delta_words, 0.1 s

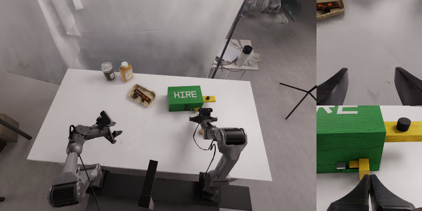R 273 991 533, 1 55 83, 100 1 -1, 0. L -218 888 384, 56 71 43, 61 0 -79, 55. Camera 1059, 0 86 51, 100 -1 0

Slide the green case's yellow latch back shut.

R right 9 down 10 near 3 tipnear 1 cw 1 L right 0 tipaway 0 open 1
